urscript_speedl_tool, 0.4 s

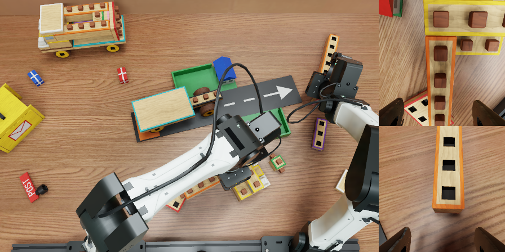R 401 840 442, 21 72 66, 95 1 -31, 57. L 88 767 164, 1 100 0, 46 -1 -89, 60. Camera 899, 0 94 34, 100 0 0

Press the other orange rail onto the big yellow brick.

speedl(in_tool([0.002, -0.001, 0.003, 0.00, 0.00, 0.00]), a=5) # right
rq_move(105) # right
speedl(in_tool([0.000, -0.001, -0.003, 0.00, 0.00, -0.01]), a=5) # left
rq_move(89) # left
